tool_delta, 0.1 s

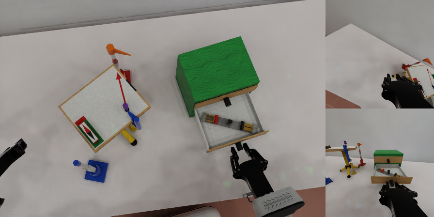R 201 857 120, -28 43 86, 95 0 31, 27. L -314 704 102, -4 85 53, 82 -27 50, 27. Camera 935, 0 97 26, 100 0 0

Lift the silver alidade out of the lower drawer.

R502501501500501500502 L500500500500500500499
